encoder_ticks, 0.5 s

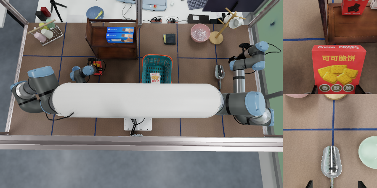R joints 96 -95 96 -95 141 -8, 445 -833 237, 2 13 -99, 0 -99 -13, 87. L joints -32 -90 -109 -122 -88 -67, 445 400 77, 41 1 -91, -3 -100 -2, 75. Camera -152 -17 1611, 22 -1 -98, 0 -100 1
3140,964,3140,971,3654,1962,87,1687,1029,808,659,1043,1286,75

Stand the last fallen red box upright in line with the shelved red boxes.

3140,964,3140,971,3654,1962,87,1754,852,1082,361,1543,1323,75
